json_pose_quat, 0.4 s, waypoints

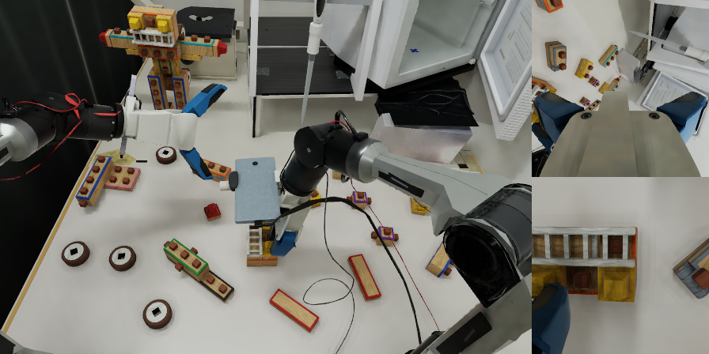R 250 -75 61, -1 22 -98, 100 1 -1, 16. L 405 34 217, 39 -82 -43, 56 -16 81, 47. Camera -136 -16 705, 66 -5 -75, -3 -100 5
{"right": {"position": [0.250, -0.075, 0.061], "rotation": [0.083, -0.699, -0.706, -0.074], "gripper": 0.016}, "left": {"position": [0.405, 0.034, 0.217], "rotation": [0.535, 0.762, 0.365, -0.001], "gripper": 0.047}}

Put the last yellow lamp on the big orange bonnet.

{"right": {"position": [0.251, -0.075, 0.063], "rotation": [0.083, -0.697, -0.708, -0.071], "gripper": 0.000}, "left": {"position": [0.406, 0.034, 0.218], "rotation": [0.534, 0.762, 0.366, 0.000], "gripper": 0.048}}
